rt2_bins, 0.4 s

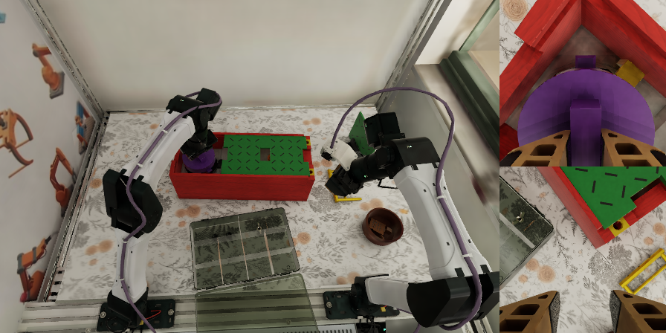R 265 -225 236, 30 38 -88, 77 -64 -1, 35. L 426 145 153, 24 13 -96, 59 -81 3, 18. Camera -102 16 879, 54 -3 -84, -5 -100 1

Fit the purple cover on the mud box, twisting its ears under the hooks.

0 128 128 128 128 128 128 155 127 128 126 128 129 128 255
